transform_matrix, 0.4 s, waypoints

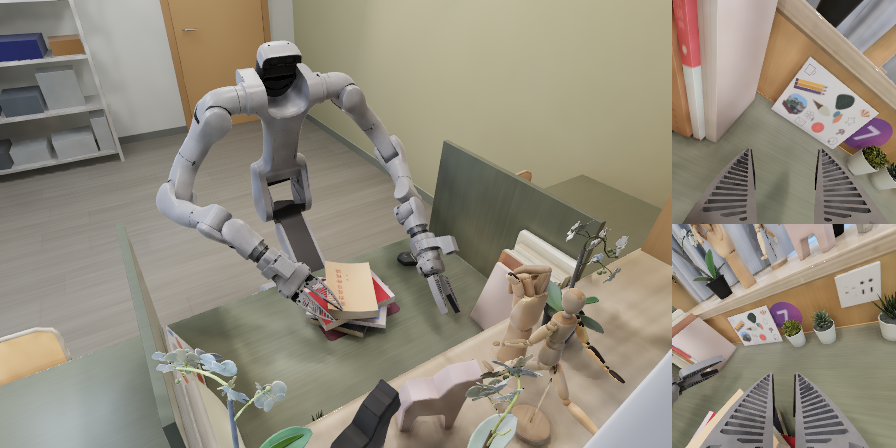R 428 -117 152, 71 51 -49, 31 -84 -44, 26. L 508 227 69, 85 -14 -51, 20 -81 55, 83. Base. Camera 1091 -468 948, -73 39 -56, 47 88 0
right matrix: 0.637 0.308 0.706 0.428 -0.161 -0.843 0.513 -0.117 0.753 -0.441 -0.488 0.152; gripper: 0.026
left matrix: 0.486 0.196 0.851 0.508 0.571 -0.809 -0.140 0.227 0.661 0.554 -0.505 0.069; gripper: 0.083
base: 0.000 0.000 0.000

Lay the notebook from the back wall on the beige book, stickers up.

right matrix: 0.604 0.340 0.721 0.468 -0.088 -0.870 0.485 -0.092 0.792 -0.357 -0.496 0.145; gripper: 0.017
left matrix: 0.505 0.111 0.856 0.530 0.464 -0.871 -0.161 0.227 0.728 0.479 -0.491 0.063; gripper: 0.089
